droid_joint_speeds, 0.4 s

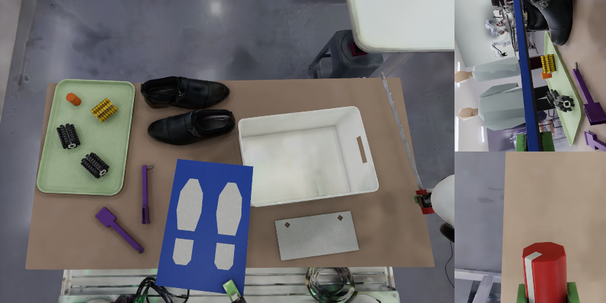R joints -56 -26 35 -159 26 137 130, 348 -552 74, 4 0 -100, -17 99 0, 29. L joints -60 25 -44 -117 64 57 -57, 154 -4 186, 86 48 -13, -14 -2 -99, 9. Camera 305 3 847, 23 -1 -97, -2 -100 0

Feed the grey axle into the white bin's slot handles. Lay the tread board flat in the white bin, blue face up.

[-0.19, 0.36, -0.05, 0.32, -0.28, 0.01, -0.42, 1.00, 0.25, -0.60, -0.13, -0.39, 0.19, 0.55, 0.57, 1.00]
